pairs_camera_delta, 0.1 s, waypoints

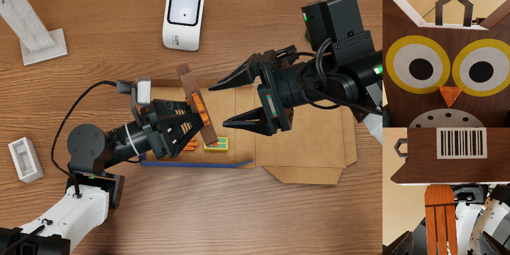R 48 -34 613, -89 22 40, 37 86 35, 55. L 8 -24 706, 92 -38 1, 13 30 -95, 77. Camera 905, -4 -32 -95

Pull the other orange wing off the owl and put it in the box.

R: position x=+1 y=+4 z=-15 rotation rx=+0.5 ry=-1.6 rz=+0.3 grip=+1 | L: position x=+0 y=+1 z=+0 rotation rx=+0.0 ry=-0.1 rz=+0.0 grip=-21
